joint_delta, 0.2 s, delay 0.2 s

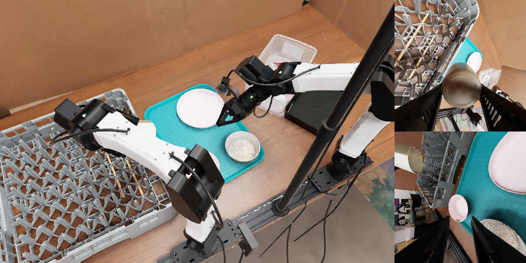R joints 34 91 63 -28 -34 26, 275 44 163, 8 72 -68, 36 -66 -66, 34. L joints 31 91 90 -78 36 -12, 320 318 246, 41 -45 -79, 47 -64 61, 61. Camera -155 363 941, 47 -25 -84, -47 -88 0

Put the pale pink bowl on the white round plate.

R580559548455640446499 L543517530503376562460
